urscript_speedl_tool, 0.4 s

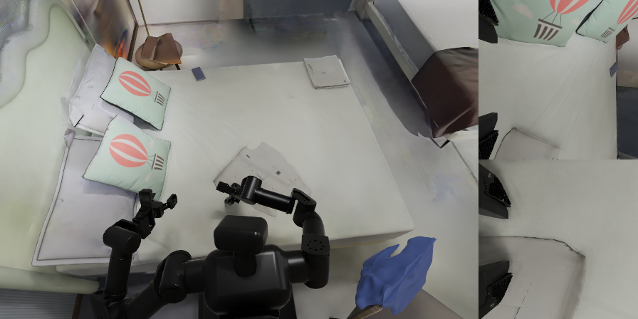R -81 1373 573, -33 85 40, 40 -26 88, 55. L -381 1115 471, 8 57 82, 100 -3 -8, 82. Camera 1394, -1 86 51, 100 2 0

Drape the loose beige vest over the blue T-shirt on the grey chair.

speedl(in_tool([-0.007, -0.002, 0.020, 0.00, 0.01, 0.00]), a=5) # right
rq_move(85) # right
speedl(in_tool([0.000, 0.000, 0.000, 0.00, 0.00, 0.00]), a=5) # left
rq_move(0) # left
